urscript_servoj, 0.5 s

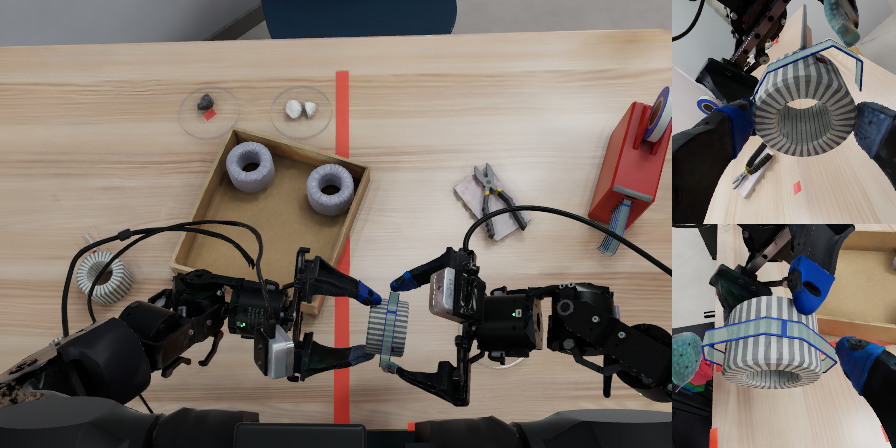R joints 15 59 -60 93 23 37 17, 182 -49 149, 8 90 -42, 99 -12 -8, 85. L joints -24 -27 66 56 29 -1 -70, 184 -27 139, -12 -99 -1, -70 9 -70, 62. Camera -1 -11 865, 39 3 -92, 2 -100 -3
servoj([0.2640, 1.0293, -1.0558, 1.6198, 0.4012, 0.6468, 0.2972]) # right
rq_move(21) # right
servoj([-0.4113, -0.4668, 1.1524, 0.9767, 0.5070, -0.0186, -1.2249]) # left
rq_move(85) # left

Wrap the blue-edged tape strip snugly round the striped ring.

servoj([0.3418, 1.0129, -1.1862, 1.5623, 0.3845, 0.5893, 0.3694]) # right
rq_move(74) # right
servoj([-0.4109, -0.4690, 1.1478, 0.9810, 0.5071, -0.0150, -1.2238]) # left
rq_move(128) # left
